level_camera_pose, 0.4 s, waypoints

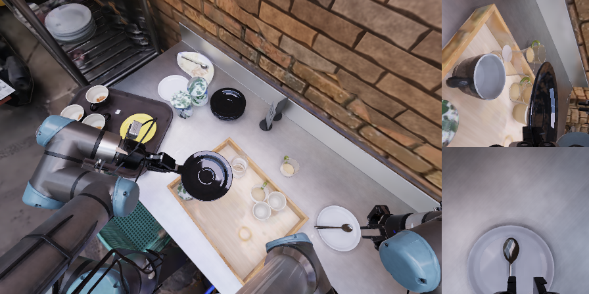R 422 631 7, 0 100 0, -2 0 -100, 19. L -113 568 173, 83 54 -13, 54 -84 -9, 4. Camera 766, 0 92 40, 100 0 0
R605658252500600500498500400019 L472642293583554487554416491004

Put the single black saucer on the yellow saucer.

R605658252500600500498500400020 L455634298584553506553416504000
